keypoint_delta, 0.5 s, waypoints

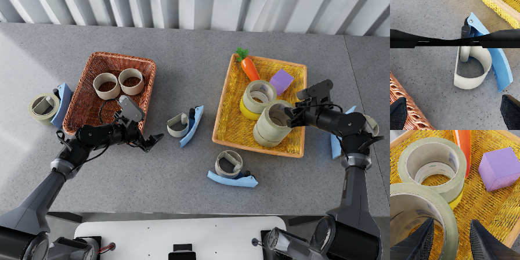R 324 708 387, -31 72 62, 90 0 44, 34. L -110 756 343, 56 65 52, 67 1 -74, 94. Camera 868, 4 92 40, 100 -4 0

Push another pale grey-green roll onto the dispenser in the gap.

R500500500496500498504500502 L533517463506500481510507496
